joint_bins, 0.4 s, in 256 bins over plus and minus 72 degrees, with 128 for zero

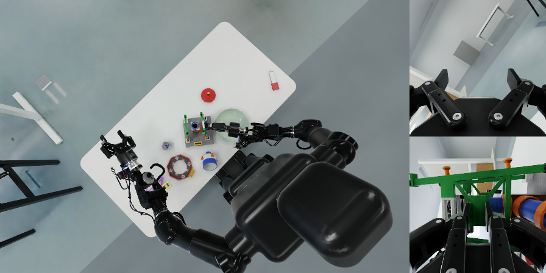R joints 9 -8 34 72 118 8 -31, 391 -24 142, 79 62 3, 2 3 -100, 23. L joints -46 23 -35 -40 -11 -14 -20, 645 321 264, 99 -11 0, -6 -56 -83, 88. Camera 274 85 1173, 8 -6 -99, -69 -73 -1

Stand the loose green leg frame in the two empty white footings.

128 129 128 124 128 127 125 0 128 128 128 128 128 128 128 255
